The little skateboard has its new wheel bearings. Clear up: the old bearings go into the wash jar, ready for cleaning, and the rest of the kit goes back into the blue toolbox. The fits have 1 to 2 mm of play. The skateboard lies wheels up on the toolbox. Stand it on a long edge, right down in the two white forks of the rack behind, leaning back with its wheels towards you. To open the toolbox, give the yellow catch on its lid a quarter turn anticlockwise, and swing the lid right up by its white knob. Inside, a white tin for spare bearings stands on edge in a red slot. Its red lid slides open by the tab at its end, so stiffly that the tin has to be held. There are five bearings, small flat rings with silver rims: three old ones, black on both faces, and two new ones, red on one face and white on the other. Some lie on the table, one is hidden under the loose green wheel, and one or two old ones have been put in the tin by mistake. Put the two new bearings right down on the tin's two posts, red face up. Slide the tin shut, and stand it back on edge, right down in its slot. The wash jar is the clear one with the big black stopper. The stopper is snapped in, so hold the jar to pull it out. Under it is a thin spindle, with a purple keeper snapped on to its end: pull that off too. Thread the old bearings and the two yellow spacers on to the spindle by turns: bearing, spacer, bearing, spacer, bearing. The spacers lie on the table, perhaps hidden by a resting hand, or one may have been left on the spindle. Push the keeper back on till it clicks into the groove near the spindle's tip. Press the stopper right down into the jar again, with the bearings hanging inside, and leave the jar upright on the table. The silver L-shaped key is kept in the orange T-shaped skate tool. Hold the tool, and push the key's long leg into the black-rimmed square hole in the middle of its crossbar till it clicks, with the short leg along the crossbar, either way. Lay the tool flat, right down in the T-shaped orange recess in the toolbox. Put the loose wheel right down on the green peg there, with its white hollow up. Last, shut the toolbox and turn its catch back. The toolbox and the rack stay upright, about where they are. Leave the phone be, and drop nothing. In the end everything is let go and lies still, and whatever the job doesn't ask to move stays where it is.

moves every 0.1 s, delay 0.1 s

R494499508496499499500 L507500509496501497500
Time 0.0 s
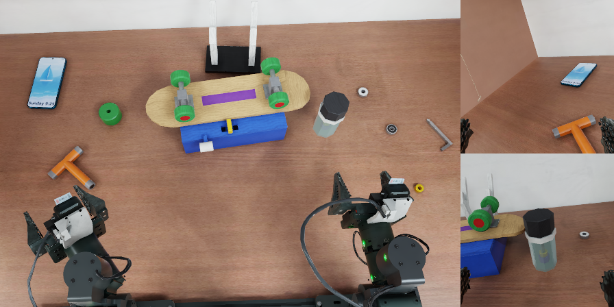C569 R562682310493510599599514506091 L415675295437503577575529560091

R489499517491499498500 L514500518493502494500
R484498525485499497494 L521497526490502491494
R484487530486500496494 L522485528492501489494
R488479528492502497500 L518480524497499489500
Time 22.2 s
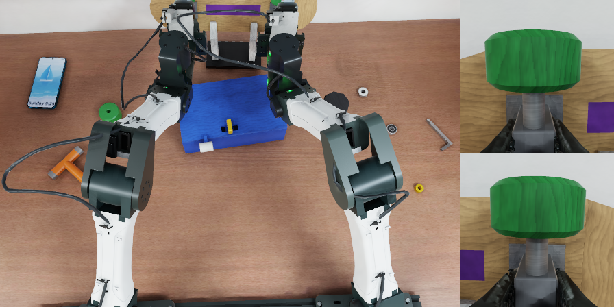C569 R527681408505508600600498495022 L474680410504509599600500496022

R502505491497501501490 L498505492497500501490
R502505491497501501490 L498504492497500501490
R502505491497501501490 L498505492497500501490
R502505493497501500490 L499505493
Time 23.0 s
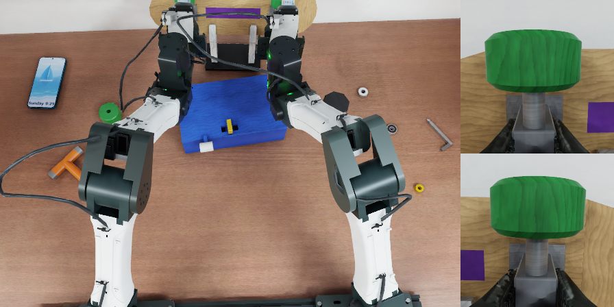C569 R527682406505510599600499495022 L474680408504511599600501495022

R502503499 L500504500
R502503500 L500504500
R502503500 L500504500
R502503500 L500504500
R502503500 L500504500
R502503500 L500504500
R502502500 L500504500
R502503500 L500504500
R502503500 L500504500
R501502500 L500504500
R501502500 L500503500
R501502500 L500503500
R501502500 L500503500
R501502500 L500503500
R501502500500500500527 L500503500499500500527
R501502500500500500527 L500503500499500500527
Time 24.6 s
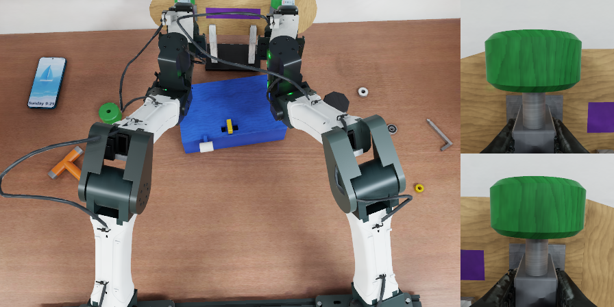C569 R528682406505511599600499495027 L474680408505512599600501495027

R499501500500500500520 L500501500500500499521
R496497501 L501490503504500498500
R495496502501498501500 L501489503504500499500
R496496502 L501492503
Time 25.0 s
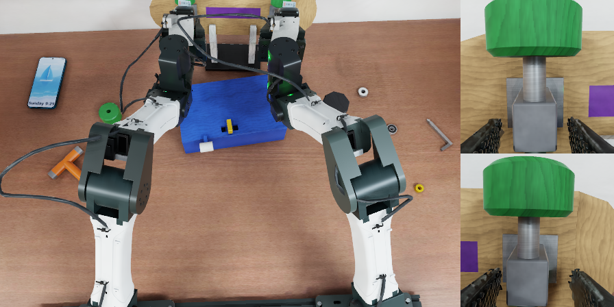C569 R529683405507512599600498493048 L474683407504514599600501495048

R496489500503498502500 L500485500503500499500
R497481498504498502500 L500477498505500499500
R497480483504498502500 L500476484504500499500
R496480469503498502500 L499476470504500499500
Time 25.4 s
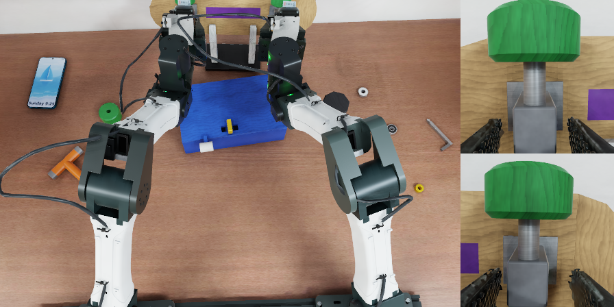C569 R529681404507510599600498493048 L473682406504513599600501495048

R496485459500498502500 L499476460502502500500
R496490456498497501500 L503474459501503501500
R499493456497498501500 L506474459501505502500
R500495470 L508478471501505502500
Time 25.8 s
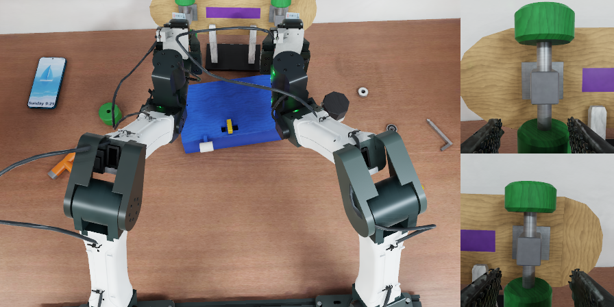C569 R529677390505512599600497496048 L471680394505515599600501495048

R503492472494498501500 L511476480499508504500
R508492469489497500500 L513474484496510507500
R511486464487496501500 L516469482495513509500
R511484463489495503500 L517469482496515509500
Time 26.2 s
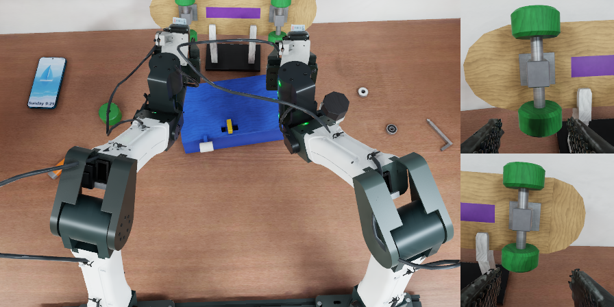C569 R532676379504525597600493498048 L472678388508524597599506490048

R511493462488494503500 L517473483496516509500
R511505465486494502500 L516478485497515508500
R513510466485495502500 L516478487497516508500
R514510465485495502500 L516475487498516508500
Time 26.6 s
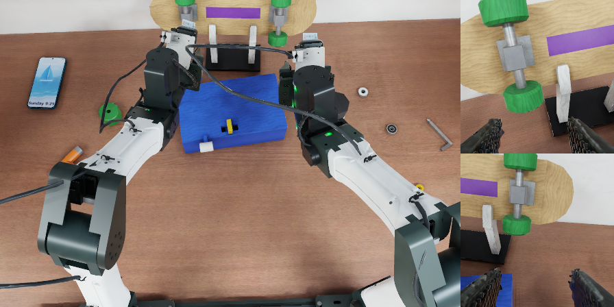C569 R536674365500541591600492504048 L476680382517538591596513476048

R513507466486495502500 L516471488499516508500
R513506466486495502500 L516469489500516508500
R512508465485494502500 L515472489500516508500
R512509466486495501500 L514474490500515507500
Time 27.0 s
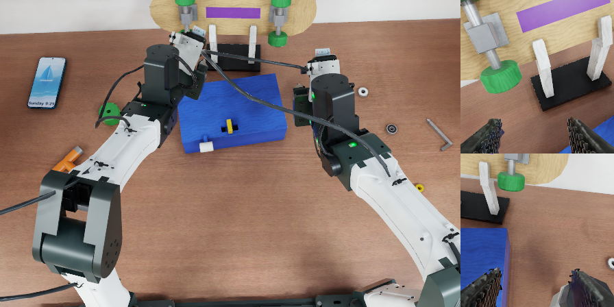C569 R542675352498556583599492509048 L479681378525550583591518462048

R511509466485494501500 L514477489499515507500
R512510464484494500500 L515477489499515507500
R512508467485494501500 L515475489500515506500
R511504468487494501500 L515475489500516506500
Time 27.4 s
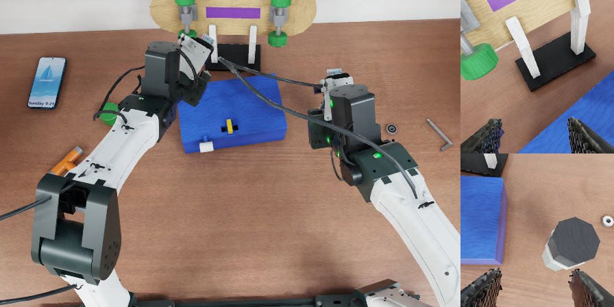C569 R548678338496572570599492514048 L481685373528562574584521450048

R510502468487493501500 L515476489499516507500
R509500470488493501500 L516477490499516506500
R509499471488493501500 L517477490499516506500
R510498471488493501500 L519481489498516506500
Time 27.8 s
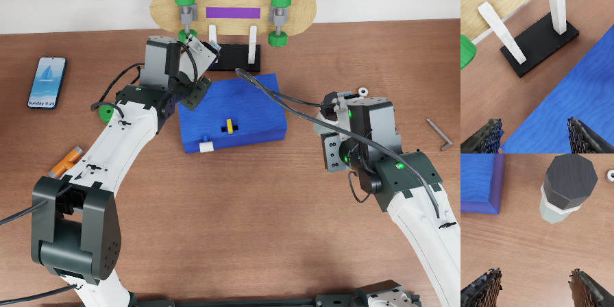C569 R554682324495584554598493519048 L482684368530571564576523439048

R510497472488494501500 L520484489497516506500
R510499473489493501500 L520487489496516506500
R510501472488493501500 L519492489495517506500
R510503472488493501500 L518495490495516506500
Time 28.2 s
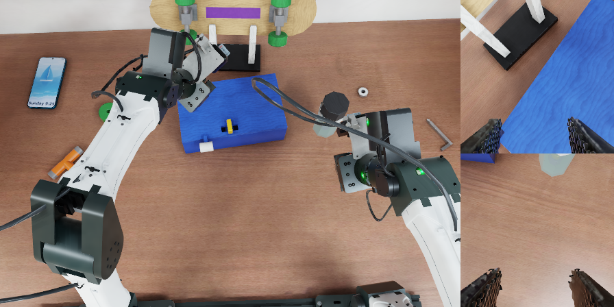C569 R560684311495592538597495524048 L484683363531579553566522428048

R508501475490494501500 L519495488493518508500
R508498478491494501500 L521495485491519509500
R504496488495495502500 L522494484491521509500
R500495499499496502500 L522495485491521509500
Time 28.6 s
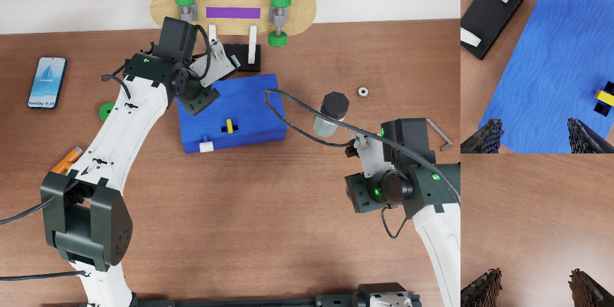C569 R563685302495596526596497528048 L487684358529588537553518417048

R497495505501497503500 L520496485491521509500
R496495504 L520497485491520510500
R496495504 L518498484491520510500
R497495504 L517498485491520511500
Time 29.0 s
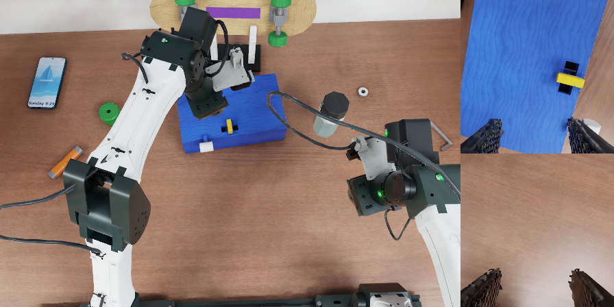C569 R563685301494596526595498531048 L492684349521597514533506406048

R498497504 L514503489493517509500
R498499502 L512508494496514507500
L509508495498511504500
L506507497499507502500
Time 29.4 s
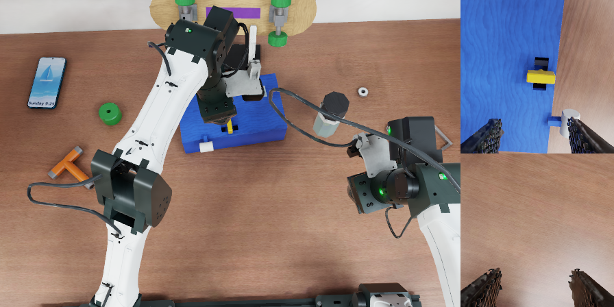C569 R563683302492596527595499531048 L495687346513599502519500402048

L505505499500505501500
L504507499500503500500
L504510498500503500500
L503513495499503500500
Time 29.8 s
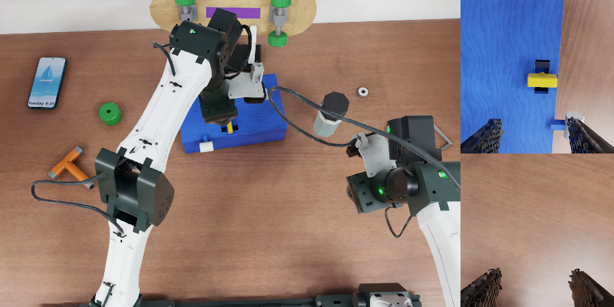C569 R563684302492596526595500531048 L495689347513599503517501401048

L503509494499503500500
L503501494
L504495495
L504492495
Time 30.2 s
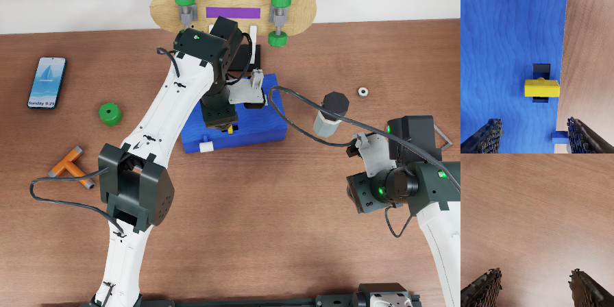C569 R563684302492596526595500531048 L495693346512599501517499401048

L504492496
L504492496
L504492496
L503492496
L502492497
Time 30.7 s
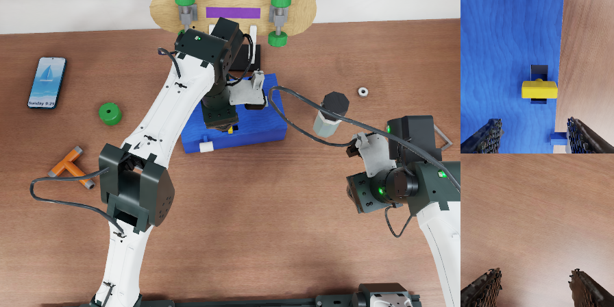C569 R563684302492596526595500531048 L495693346512599501515499401048

L501493499
L501496499
hold
hold
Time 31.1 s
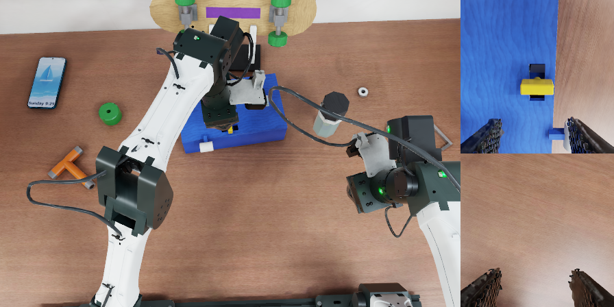C569 R563684302492596526595500531048 L495691345513599502514501401048

hold
hold
L503506500
L505512499
L506516498
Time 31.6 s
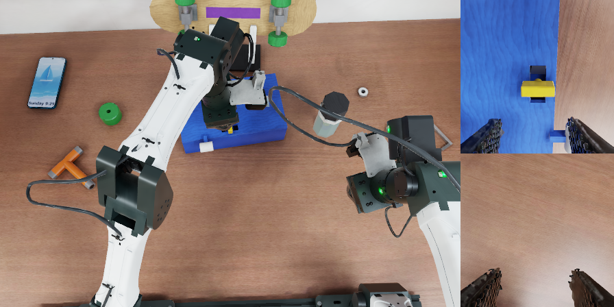C569 R563684302492596526595500531048 L496693346513599503514501401048

L505516497
L503509498
L502507499
L502507501
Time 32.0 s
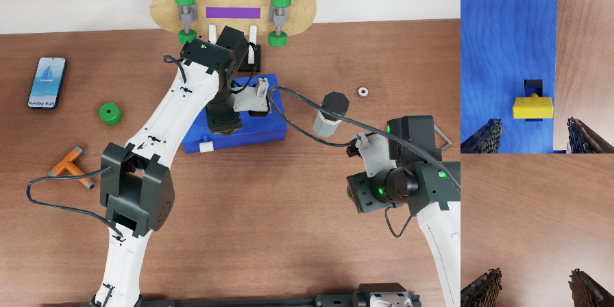C569 R563684302492596526595500531048 L497698345513599502513501401048

L503508501
L502506500
L502507500
L501509500
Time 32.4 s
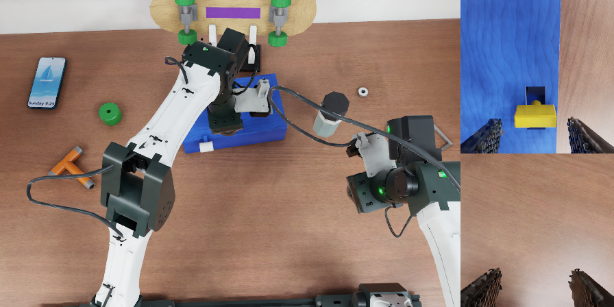C569 R563684302492596526595500531048 L498699346513599503512501401048

L501511500
L501510500
L501508500
L500507500
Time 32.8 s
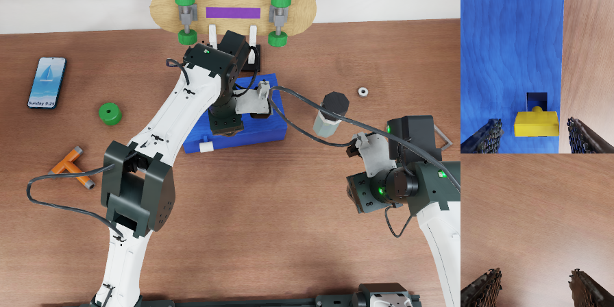C569 R563684302492596526595500531048 L499701346513599503512502401048

L500507500
L500507500
L500507499
L500507499
L500506499
L500506500
L500506500
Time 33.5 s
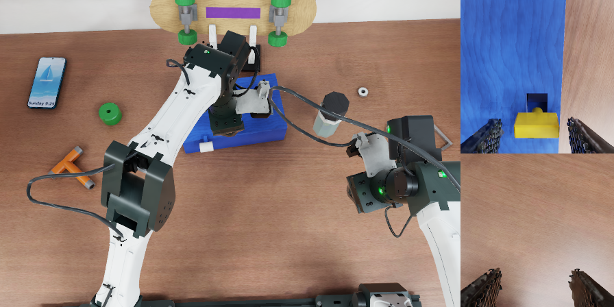C569 R563684302492596526595500531048 L499701346513599503514502401048

L500505500
L500505500
L500505500
L500503500
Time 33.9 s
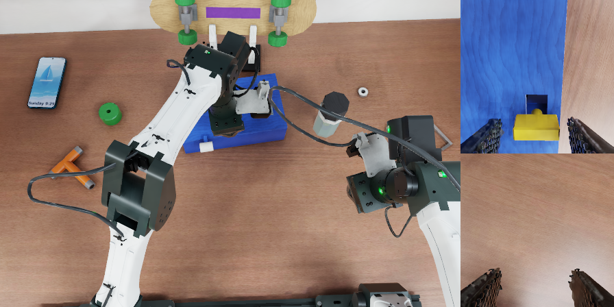C569 R563684302492596526595500531048 L499702346513599502514501401048

hold
hold
hold
L500499500500501500460
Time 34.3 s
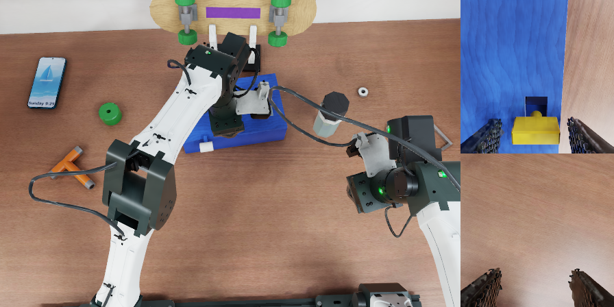C569 R563684302492596526595500531048 L499703346513599502514500401048

L500499500500501500460
L500499501500501500472
L500499501500501500471
L500499501500501500471
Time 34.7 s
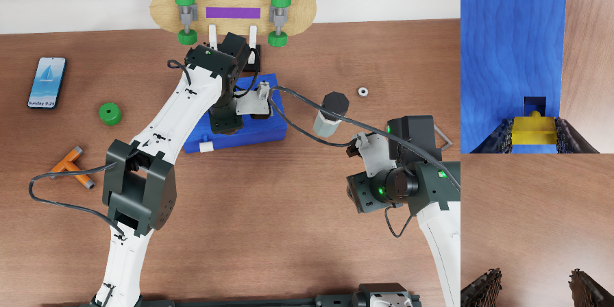C569 R563684302492596526595500531048 L499703346513599502514500401030

hold
hold
hold
hold
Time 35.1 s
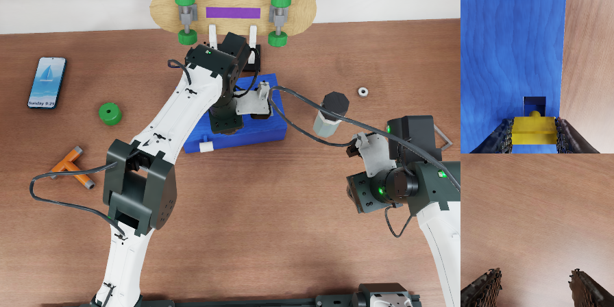C569 R563684302492596526595500531048 L499703346513599501514500401030

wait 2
L500500501
L500501501
L500501501501492500490
L500501501501484499490
L500501501500476499490
L500501500500471500490
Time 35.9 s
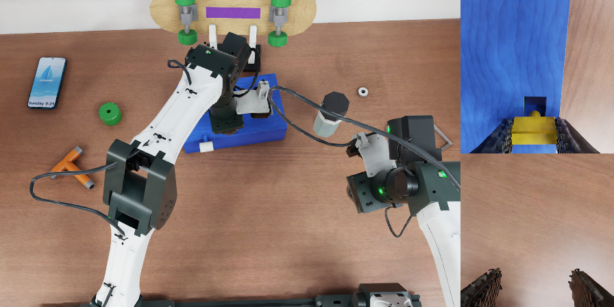C569 R563684302492596526595500531048 L499703346513599502522499403030

L499501500500469500490
L499501500501468500490
L499502500501467500490
L499502499501467500490
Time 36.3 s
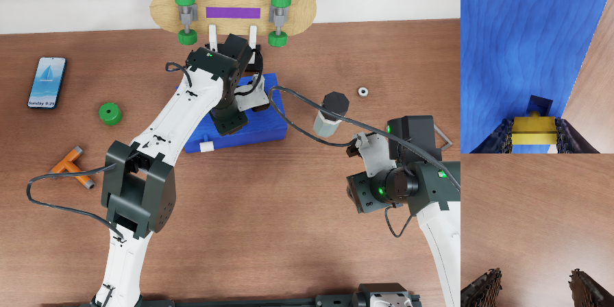C569 R563684302492596526595500531048 L499703346512599505548499412030

L499501499501468500490
L499501499501468500490
L499502499501468500490
L499501499501468501490
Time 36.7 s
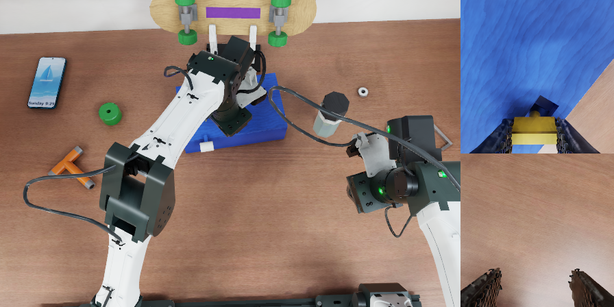C569 R563684302492596526595500531048 L499703346510599509571499429030

L499501499501468501490
L499502499501467501490
L499501499501467501490
L499501499501468501490
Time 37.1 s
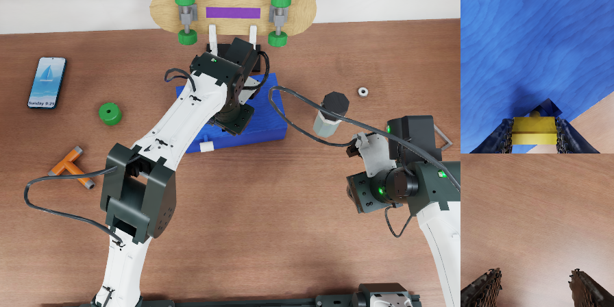C569 R563684302492596526595500531048 L499703347507599510588499452030

L499501499502468501490
L499501499502468501490
L499501499501468501490
L499501499501468501490
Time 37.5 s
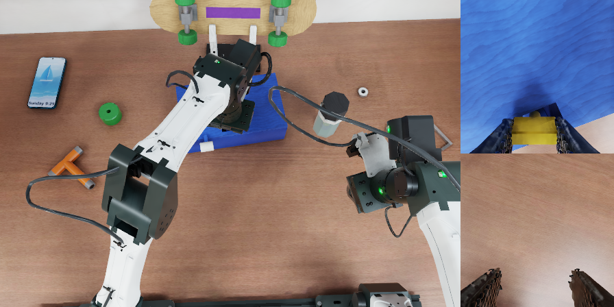C569 R563684302492596526595500531048 L499703347503599512598499479030

L500501499501468501490
L500501499501468501490
L500501500501476501490
L500501499501485502490
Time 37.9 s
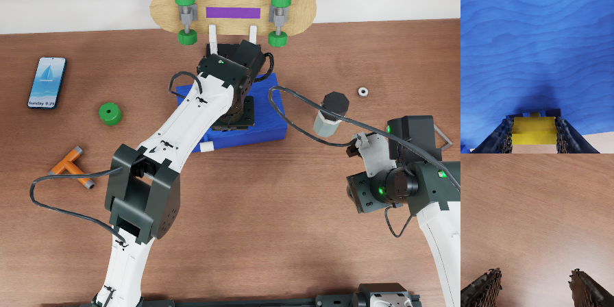C569 R563684302492596526595500531048 L499703347500599513600499506030

L500501499501491502490
L500501499501495502490
L501501499501496502490
L501501499501497501490
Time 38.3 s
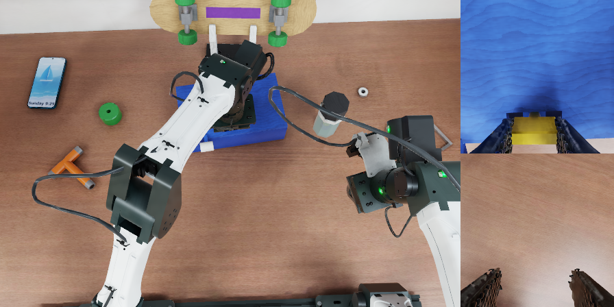C569 R563684302492596526595500531048 L499703347499599513599499512030

hold
hold
hold
hold
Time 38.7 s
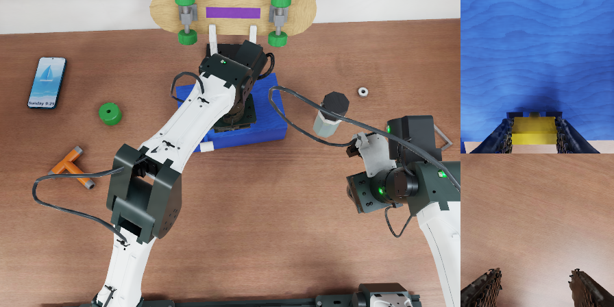C569 R563684302492596526595500531048 L499703347499599513599499515030

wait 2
L497501499
L494501498
L494501498500501501537
L494501498500501501537
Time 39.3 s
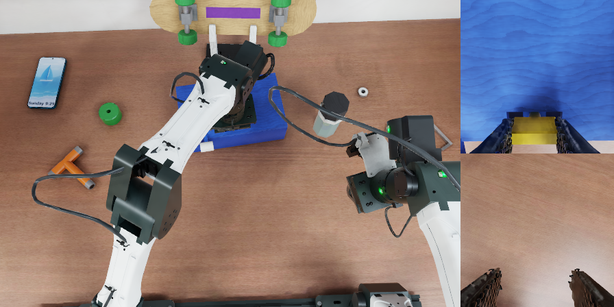C569 R563684302492596526595500531048 L499703347499599514599499515037

L494501498499501501529
L491498501
L489498502
L489498502
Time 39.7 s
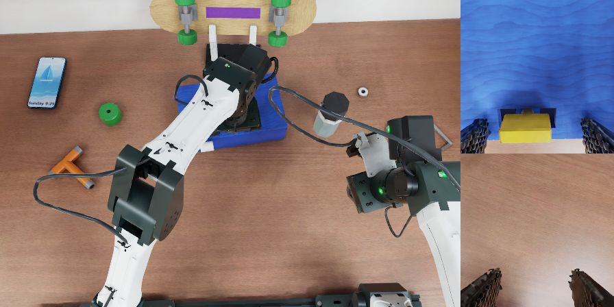C569 R563684302492596526595500531048 L500704346499599513599500513066

L490498502
L498491506502499499500
L504485510504499498500
L505474507504499498500
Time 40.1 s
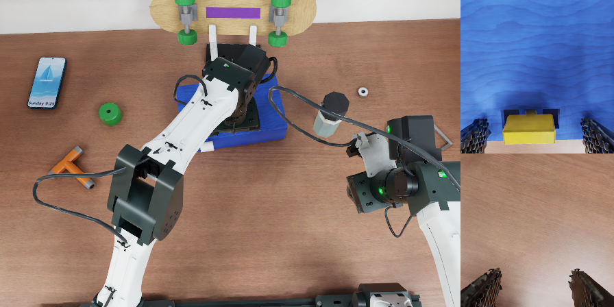C569 R563684302492596526595500531048 L499703346498599513599500513066

L506464504504499498500
L500458495509499500500
L496452490515499500500
L492458481521499501495
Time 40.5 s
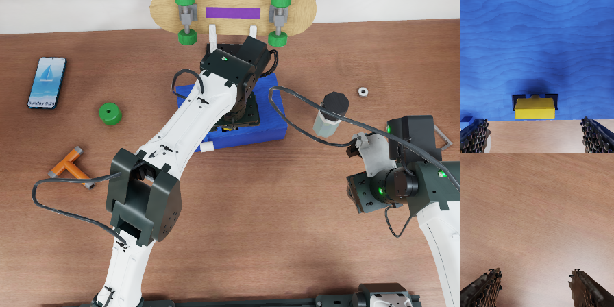C569 R563684302492596526595500531048 L498695345497598517599501512066

L490466478525498501495
L486480475525497503494
L483489474523496505500
L481494475523496506495
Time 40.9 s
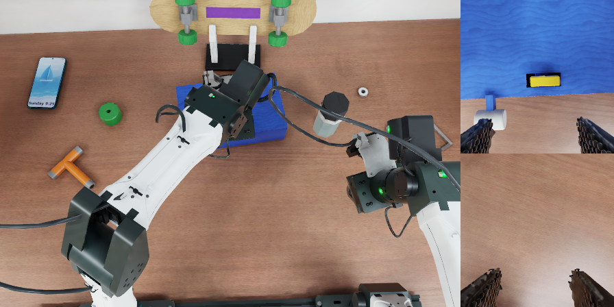C569 R563684302492596526595500531048 L495689337497590543599498511059

L481494476524496505500
L481494477525496505495
L481494477524495505500
L485494485517496504500
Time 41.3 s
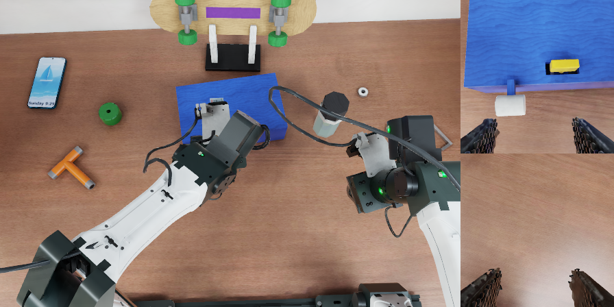C569 R563684302492596526595500531048 L491690329494576565599499510053

L487498490513496503500
L491501494512496502500
L493503492509497502500
L496503495506498501500
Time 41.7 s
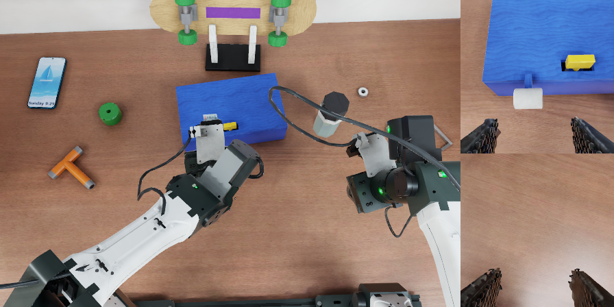C569 R563684302492596526595500531048 L488692326489567573599502513053

L498501498504498499500
L500501499503499498500
L501502499503499498500
L502503499
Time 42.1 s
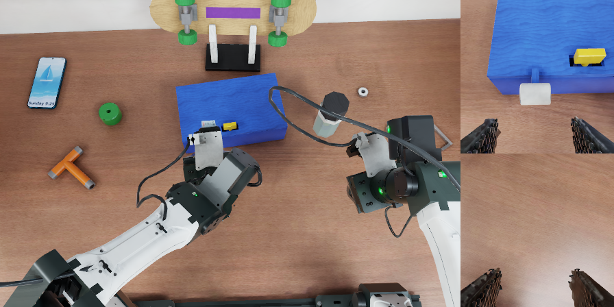C569 R563684302492596526595500531048 L487694326489566575599501514053

L502505499
L502504499
L502503499
L502502499
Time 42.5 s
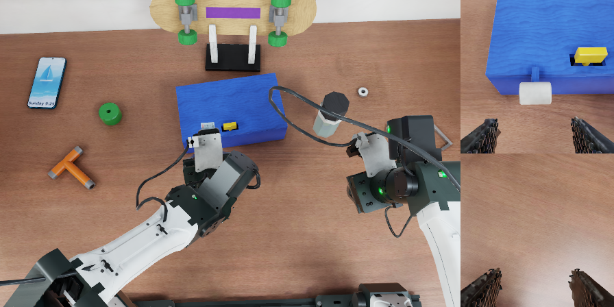C569 R563684302492596526595500531048 L487695326489565575599501514053

L502501500
L503501500
L503501500
L502501499
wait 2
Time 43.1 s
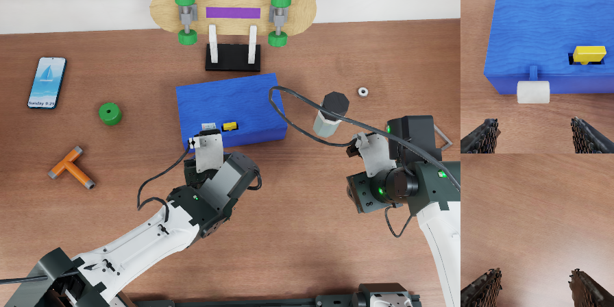C569 R563684302492596526595500531048 L487695325489564576599500514053

hold
L498506505
L496511509
L493516512
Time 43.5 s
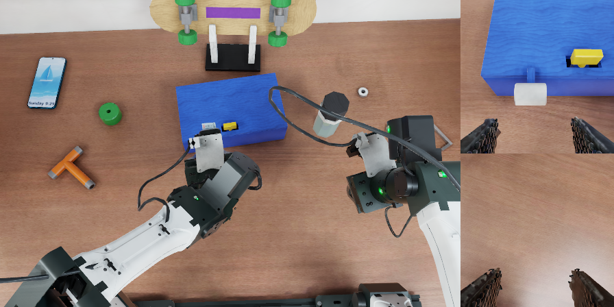C569 R563684302492596526595500531048 L488696327490563577599498515053

L491517513498500502500
L493512509497501502500
L496511508497502502500
L498509509497503501500
